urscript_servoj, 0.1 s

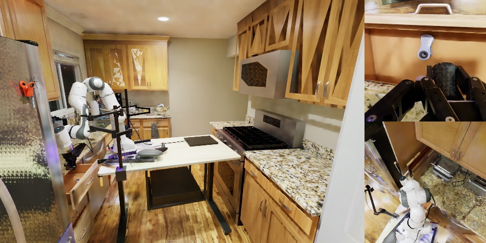R joints 19 19 23 -142 -30 143 76, 310 265 22, -4 -26 -97, 13 96 -26, 33. Camera -204 1583 663, -24 -94 -24, -97 25 0
servoj([0.3245, 0.3258, 0.4019, -2.4742, -0.5314, 2.5021, 1.3242])
rq_move(157)

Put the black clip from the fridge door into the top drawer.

servoj([0.4012, 0.4715, 0.3212, -2.4405, -0.6710, 2.5803, 1.4567])
rq_move(254)
